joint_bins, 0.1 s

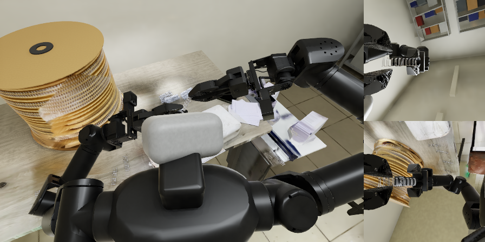R joints 51 -106 -76 -115 -7 -52 24, 329 -53 406, 8 92 -38, -28 38 88, 17. L joints -21 40 -15 -121 150 52 3, 299 -17 377, -4 -92 38, -28 38 88, 36. Camera -144 1 849, 65 -2 -76, -6 -100 -2

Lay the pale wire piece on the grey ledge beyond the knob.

128 129 128 129 127 126 129 20 130 130 130 129 128 131 126 99
